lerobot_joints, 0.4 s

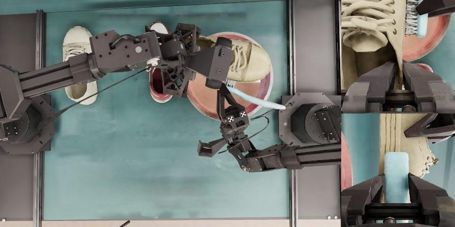R joints 22 9 48 -94 94 51, 88 -140 210, 91 40 11, -13 4 99, 31. L joints 15 22 -28 -4 70 30, 139 -69 241, 4 -44 -90, -97 21 -15, 3. Camera 4 -9 854, 3 0 -100, 0 -100 0
{"right_j1.pos": 22.1, "right_j2.pos": 8.6, "right_j3.pos": 47.9, "right_j4.pos": -93.9, "right_j5.pos": 93.7, "right_j6.pos": 51.1, "right_grip.pos": 44, "left_j1.pos": 14.9, "left_j2.pos": 21.5, "left_j3.pos": -27.7, "left_j4.pos": -3.8, "left_j5.pos": 69.8, "left_j6.pos": 29.8, "left_grip.pos": 5}

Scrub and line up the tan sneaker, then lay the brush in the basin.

{"right_j1.pos": 28.9, "right_j2.pos": -7.8, "right_j3.pos": 66.0, "right_j4.pos": -95.8, "right_j5.pos": 90.2, "right_j6.pos": 52.1, "right_grip.pos": 0, "left_j1.pos": 14.9, "left_j2.pos": 21.5, "left_j3.pos": -27.7, "left_j4.pos": -3.7, "left_j5.pos": 69.9, "left_j6.pos": 29.7, "left_grip.pos": 0}
